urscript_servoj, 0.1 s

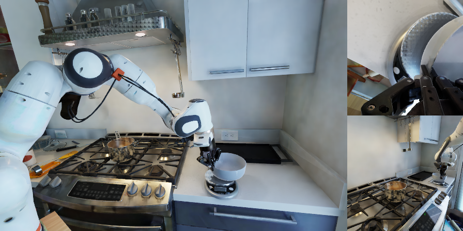R joints 1 34 -21 -104 20 148 86, 659 -239 105, 18 -10 -98, 85 -48 20, 5. Camera -2 -563 566, 75 61 -25, 61 -79 -7
servoj([0.0116, 0.5971, -0.3727, -1.8226, 0.3436, 2.5847, 1.5066])
rq_move(241)

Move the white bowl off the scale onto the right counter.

servoj([-0.0716, 0.6666, -0.3686, -1.6699, 0.3564, 2.5048, 1.4526])
rq_move(255)
